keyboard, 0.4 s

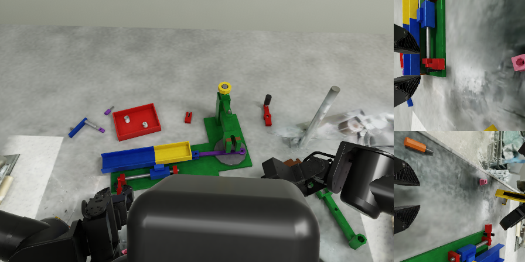R 90 767 303, -76 64 -11, -16 -2 99, 29. L -204 736 340, -13 72 68, -98 0 -18, 34. Camera 833, 0 81 59, 100 0 0

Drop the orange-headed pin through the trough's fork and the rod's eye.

R> d19 f21 s68 k1 e3 j7
